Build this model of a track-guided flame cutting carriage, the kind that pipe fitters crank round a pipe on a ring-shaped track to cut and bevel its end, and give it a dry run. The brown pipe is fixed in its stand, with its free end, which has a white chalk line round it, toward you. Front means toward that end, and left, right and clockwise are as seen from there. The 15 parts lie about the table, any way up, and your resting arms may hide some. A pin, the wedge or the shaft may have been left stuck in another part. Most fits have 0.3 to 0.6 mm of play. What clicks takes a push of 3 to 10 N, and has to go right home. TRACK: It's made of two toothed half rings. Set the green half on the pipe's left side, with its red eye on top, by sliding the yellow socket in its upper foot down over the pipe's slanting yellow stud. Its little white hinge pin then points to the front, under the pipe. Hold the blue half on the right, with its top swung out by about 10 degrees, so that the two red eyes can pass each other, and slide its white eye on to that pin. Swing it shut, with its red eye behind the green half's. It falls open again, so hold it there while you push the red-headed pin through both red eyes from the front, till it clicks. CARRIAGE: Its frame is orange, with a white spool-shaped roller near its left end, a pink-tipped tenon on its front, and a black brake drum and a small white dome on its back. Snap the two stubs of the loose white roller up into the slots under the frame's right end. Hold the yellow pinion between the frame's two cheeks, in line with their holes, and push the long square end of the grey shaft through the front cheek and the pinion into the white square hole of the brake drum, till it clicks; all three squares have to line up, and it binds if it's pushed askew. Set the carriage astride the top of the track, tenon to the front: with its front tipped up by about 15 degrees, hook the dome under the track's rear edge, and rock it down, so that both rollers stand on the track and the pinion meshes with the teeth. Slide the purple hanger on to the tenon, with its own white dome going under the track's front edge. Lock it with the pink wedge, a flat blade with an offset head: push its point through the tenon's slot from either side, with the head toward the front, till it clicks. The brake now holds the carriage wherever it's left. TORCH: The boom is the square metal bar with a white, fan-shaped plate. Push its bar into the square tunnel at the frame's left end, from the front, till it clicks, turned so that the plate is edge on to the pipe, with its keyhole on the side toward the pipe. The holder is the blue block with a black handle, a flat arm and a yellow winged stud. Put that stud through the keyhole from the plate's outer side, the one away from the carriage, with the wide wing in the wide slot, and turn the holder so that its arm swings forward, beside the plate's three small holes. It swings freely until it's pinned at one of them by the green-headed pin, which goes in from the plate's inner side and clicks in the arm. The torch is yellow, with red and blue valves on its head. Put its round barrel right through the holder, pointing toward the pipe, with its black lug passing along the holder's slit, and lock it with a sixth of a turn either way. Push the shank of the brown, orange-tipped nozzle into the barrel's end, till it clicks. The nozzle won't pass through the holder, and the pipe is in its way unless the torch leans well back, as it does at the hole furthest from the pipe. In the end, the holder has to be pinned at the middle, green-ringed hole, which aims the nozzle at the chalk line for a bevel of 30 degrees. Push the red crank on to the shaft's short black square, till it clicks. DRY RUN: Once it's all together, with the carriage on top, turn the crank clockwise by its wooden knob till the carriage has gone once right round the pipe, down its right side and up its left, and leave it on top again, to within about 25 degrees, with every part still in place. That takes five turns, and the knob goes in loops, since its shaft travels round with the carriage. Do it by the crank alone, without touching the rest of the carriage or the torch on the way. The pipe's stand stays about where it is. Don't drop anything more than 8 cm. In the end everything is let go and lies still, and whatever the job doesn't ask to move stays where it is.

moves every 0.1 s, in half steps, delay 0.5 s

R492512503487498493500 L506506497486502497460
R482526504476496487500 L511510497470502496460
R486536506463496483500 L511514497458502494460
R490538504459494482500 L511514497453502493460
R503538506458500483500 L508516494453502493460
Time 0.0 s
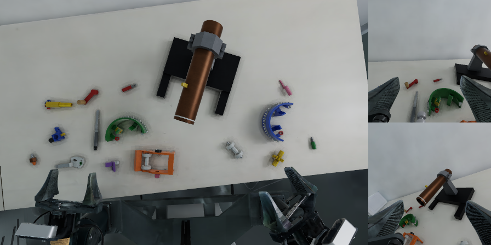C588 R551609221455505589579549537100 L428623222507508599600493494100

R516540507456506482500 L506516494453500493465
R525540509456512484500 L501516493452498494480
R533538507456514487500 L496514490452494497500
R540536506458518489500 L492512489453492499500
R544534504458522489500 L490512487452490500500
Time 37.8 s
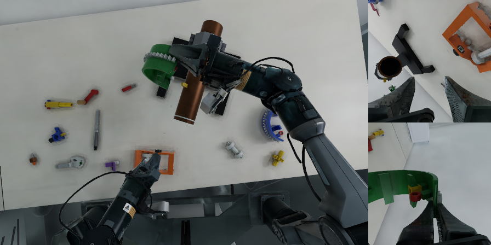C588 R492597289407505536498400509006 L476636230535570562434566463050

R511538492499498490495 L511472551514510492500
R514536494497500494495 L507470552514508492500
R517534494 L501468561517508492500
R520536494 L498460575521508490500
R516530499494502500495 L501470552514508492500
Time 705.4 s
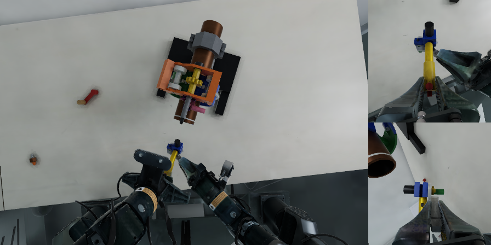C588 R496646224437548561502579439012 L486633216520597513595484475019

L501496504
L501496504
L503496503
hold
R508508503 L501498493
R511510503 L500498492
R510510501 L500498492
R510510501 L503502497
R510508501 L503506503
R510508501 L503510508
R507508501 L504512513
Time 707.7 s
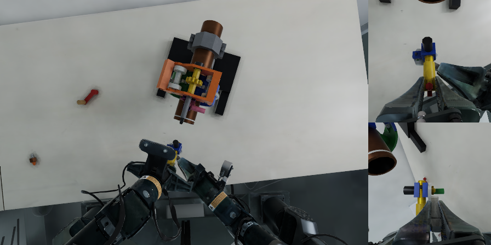C588 R495645224436548560502580439012 L488636222521597516595484472019

L496502504
L493500501
L493498499
L493498499
L493498499
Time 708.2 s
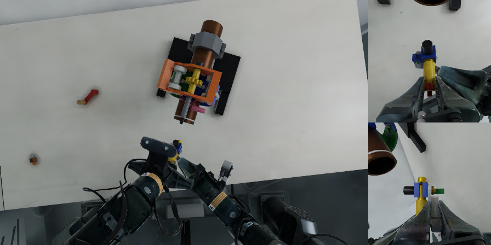C588 R495645224436548560502580439012 L488637223521596516595484472019

L493498499
L493498499
L493498499
L493500499
L494500500
L496500499
L496502499
L496502499
L496502499
L496502499
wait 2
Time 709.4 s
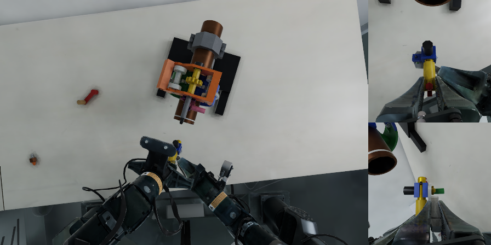C588 R495645224436548560502580440012 L488637223521597515595484473020

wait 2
L503504500
L507508501501500499490
L507510504
L507510507
L508512508
L510514513
L510514510504502499490
L510514507506502497490
L508512506506506500490
L504512504503510503490
L503508506501510504490
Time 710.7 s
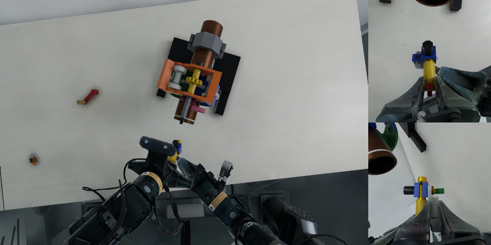C588 R495645224436548560502580439012 L488637224521597515595484474020

L503508506499510504490
L504506507497504503490
L506506506496498501490
L508506506497494497490
L508506506499492496490
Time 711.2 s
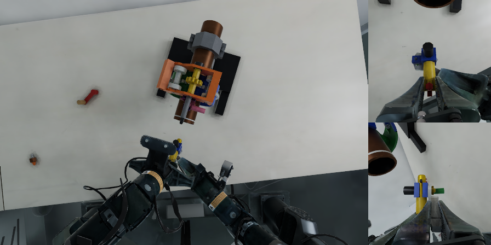C588 R495645224436548560502579439012 L489638224522596516595483474020

L508508503501494496490
L508508503504496496490
L507510504504502499490
L504510504504506501490
L503504500504508501490
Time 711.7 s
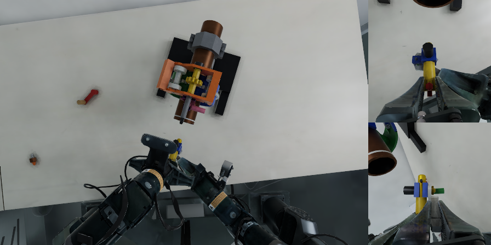C588 R495645224436548560502579439012 L489638224521597514595483474020

L500502494504508501490
L500502494504506501490
L501502496504506501490
L503504497503506503490
L503504497501506501490
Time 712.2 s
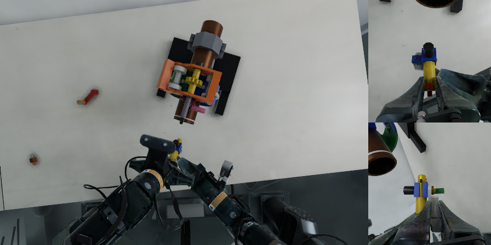C588 R495645224436548560502579439012 L489638224522596515595482476020

L503504497501506501490
L503504497501506501490
L503504497
L503504497
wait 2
L501502499496494490490
L500504500492486480490
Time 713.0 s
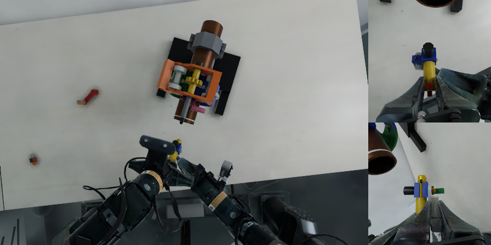C588 R495645224436548560502580439012 L488638224521596515595483475020

L500502500487480470490
L501500499486476466490
L501500499484476465490
L501500499484476465490
L501500499484474465490
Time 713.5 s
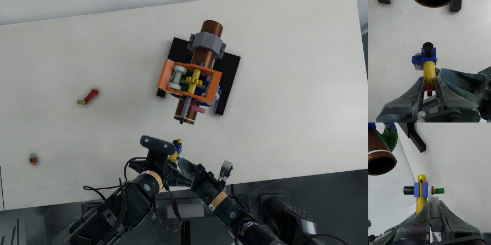C588 R495645224436548560502579439012 L488638224523596516595481474020

L503500500482474465490
L503500500482474465490
L503500500483476463490
L503500500484476465490
L503498500484476465490
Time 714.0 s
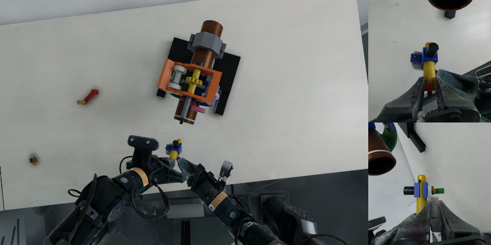C588 R495646223436548560502579439012 L488638224542590513591459491020

L503498500484474465490
L503498500484474465490
L504496501483474463490
L506496500484476462490
L503496503486478466490
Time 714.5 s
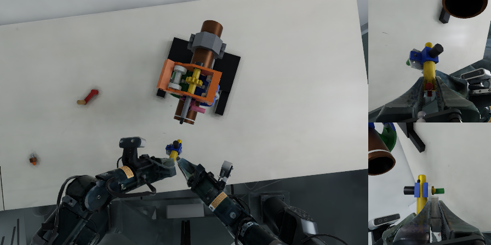C588 R495646223436548560503579439012 L489639223558580512580441508020

L503496503489480469490
L503494503492486480490
L504494504493492487490
L504496504496496493490
L503496503497496494490
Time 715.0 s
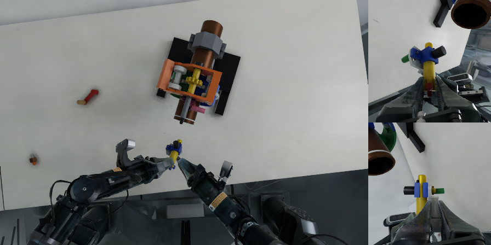C588 R496646223436548560503579439012 L489639223573567516562426527020

L504496501497498494490
L504496501497498494490
L504496501
L504498501
hold
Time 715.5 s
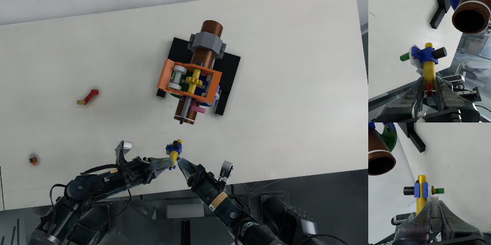C588 R495646223436548560502579439012 L489638223578559520551421534020

hold
hold
hold
L501498499500500500517
L500498500500500500517
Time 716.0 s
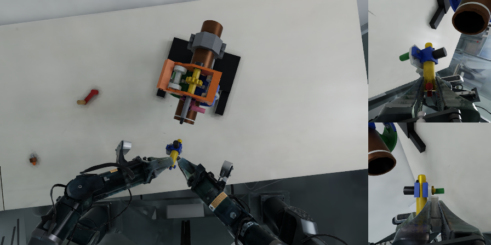C588 R496646223436548560502579439012 L489638223579558520549421536020

L500498500500500500513
hold
hold
hold
hold
L490494499
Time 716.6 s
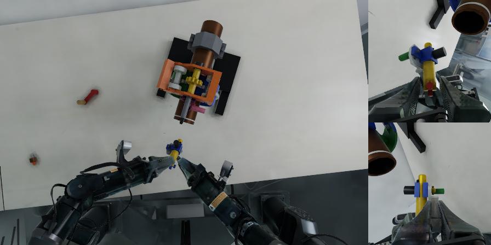C588 R496646224436548560502579439012 L490638224579557520548420536034

L480486497
L473482493
L470482490
L470482490
L470484487
L479490490
L489498492
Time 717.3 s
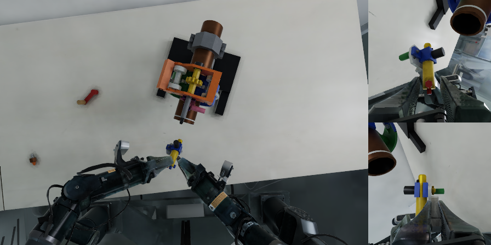C588 R496646224436548560502579439012 L489637224580557520548420537035

L494502494
L497502497
L497502497
L497502497
L497502497
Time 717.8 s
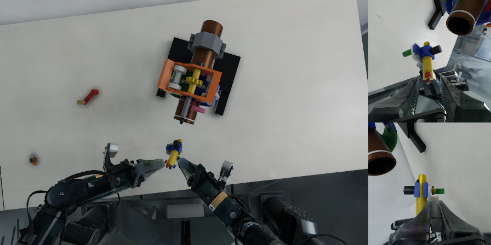C588 R496646224436548560502579439012 L483633222580557520548420536035

hold
hold
hold
L487494496499500501512
L475486494499500501512
L458500514504500510506
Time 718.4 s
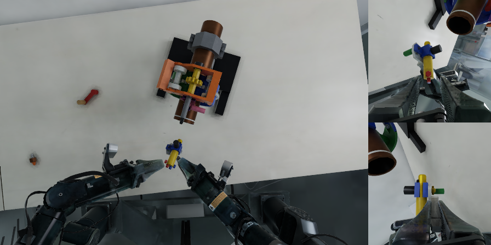C588 R496646224436548560502579439012 L483633222580557520548420536035

L448514535508500517500
L455516540511500517500
L450520544511500520500
L443524548511500523500
L433528552511502525500
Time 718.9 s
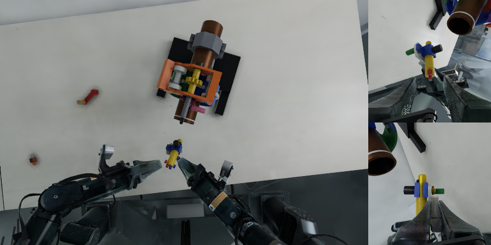C588 R496646224436548560502579439012 L480632222579558520549421537047

L452520540510502518500
L449520537508502520500
L441522540508502523500
L426526545508502525500
L446518534508502520500
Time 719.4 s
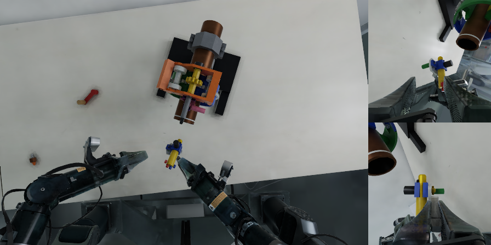C588 R496646224436548560502579439012 L469637229571567524558426534047

L443518531507502518500
L433520532507502521500
L419524538507502524500
L442518530507502518500
L438518525506502520500
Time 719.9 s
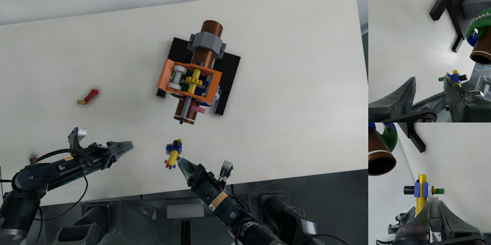C588 R496646224436548560502579439012 L456642235561575526568434531047

L428520527504502521500
L414524530504502524500
L436518524504502518500
L435516520504502518500
L425518518503504520500
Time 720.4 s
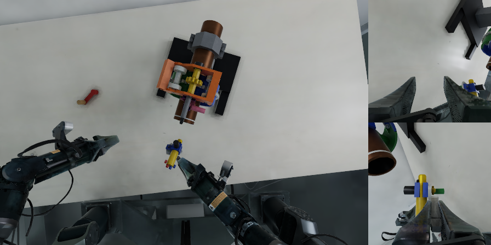C588 R496646224436548560502579439012 L444646239552581527576442530047

L411522518503504523500
L434516515501504518500
L432516511501504518500
L424516508500502520500
L411520507500504523500
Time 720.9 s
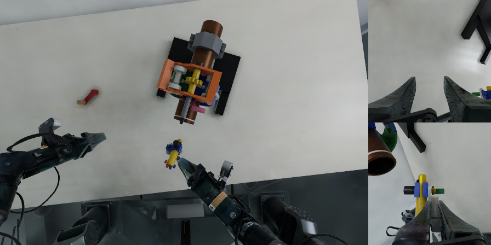C588 R496646224436548560502579439012 L433650240543586526582450529047

L432514508501504518500
L431514504500504517500
L422516501499504518500
L409518497499504521500
L434514501500504517500
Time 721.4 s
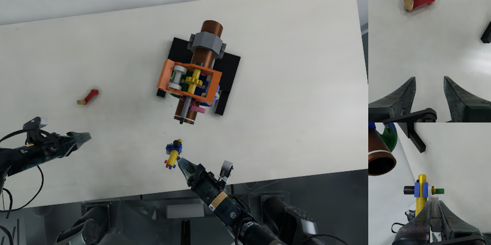C588 R496646224436548560502579439012 L417654240533592523588462529047

L432514497499504516500
L422514493497504517500
L410516489496506518500
L432512494499506516500
L434512490497506514500
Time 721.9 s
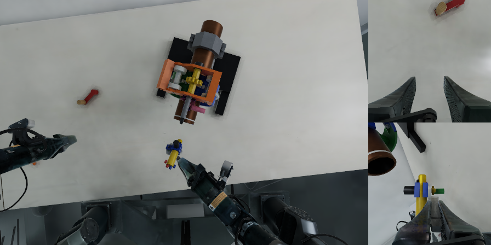C588 R496646224436548560502579439012 L403657238524595519592472528047

L426514486496506516500
L412516480493506518500
L434512487496504516500
L434512484497506514500
L428512479494506514500
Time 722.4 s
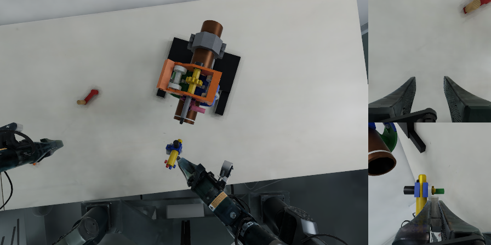C588 R496646224436548560502579439012 L390660234516598515594480527047

L421512474493506516500
L435510480494506514500
L443508483497506511500
L451508487499506510500
L453506487499504510500
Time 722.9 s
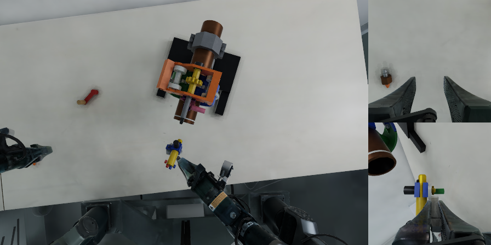C588 R496646224436548560502579439012 L378662229509599509596489526047

L458506491499504510500
L463506494497504508500
L467504499499504507500
L470504499500504506500
L470504499500504506500
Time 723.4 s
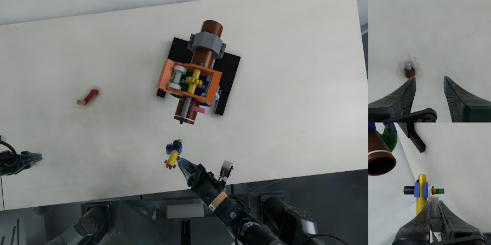C588 R496646224436548560502579439012 L368664223505600504597494524047

L473504499501504507500
L473502499501504507500
L477502503500504506500
L482502507
L484502510
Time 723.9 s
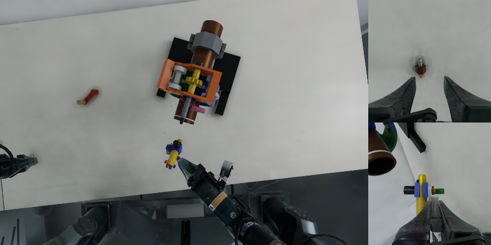C588 R496646224436548560502579439012 L363665219502600501597498523047

L487500510
L487500510
L487500510
L490500507
L494502506
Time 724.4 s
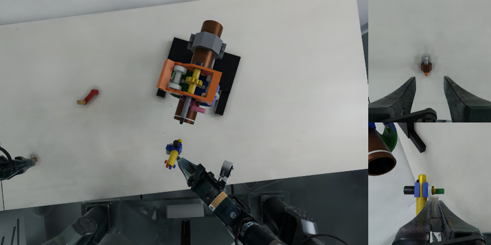C588 R496646224436548560502579439012 L361665218501600500597499522047

L496500504
hold
hold
hold
hold
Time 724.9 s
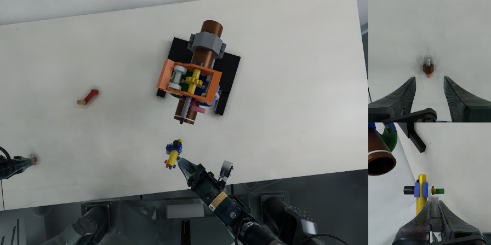C588 R496646224436548560502579439012 L360665219500600500598500522047

L500508503501498501500
L499516504
L500524506
L503528506501498499500
L507530501
L510530499
L511524497
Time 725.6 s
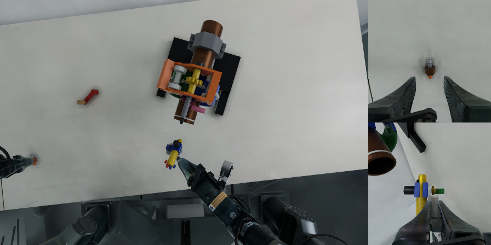C588 R496646224436548560502579439012 L359666219498600501598501522047

L513520499
L513520499
L511522497
L514518497
L514514497
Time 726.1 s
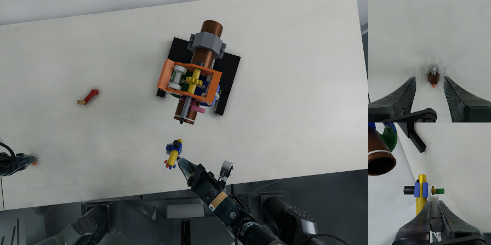C588 R496646224436548560502579439012 L357670220497600502598503522047

L514514497
L514514497
L514514497
L514510497
L514508497
